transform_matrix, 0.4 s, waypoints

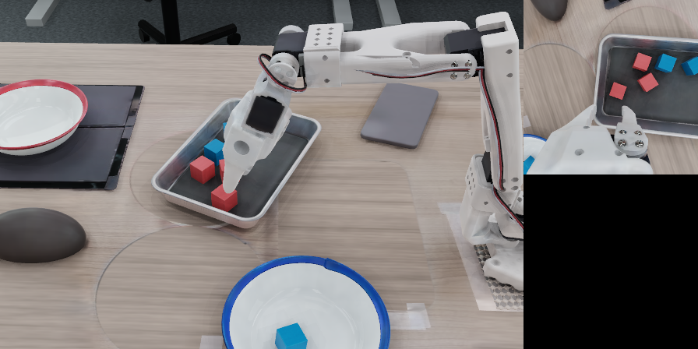R 269 -46 63, 32 -4 -95, -33 -94 -7, 26. Camera 233 410 465, 2 -75 -66, -100 -3 0
matrix: 0.889 -0.325 0.321 0.269 -0.329 -0.943 -0.044 -0.046 0.317 -0.067 -0.946 0.063; gripper: 0.026

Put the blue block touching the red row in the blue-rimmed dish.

matrix: 0.704 -0.595 0.388 0.298 -0.581 -0.796 -0.167 -0.141 0.409 -0.108 -0.906 0.054; gripper: 0.025
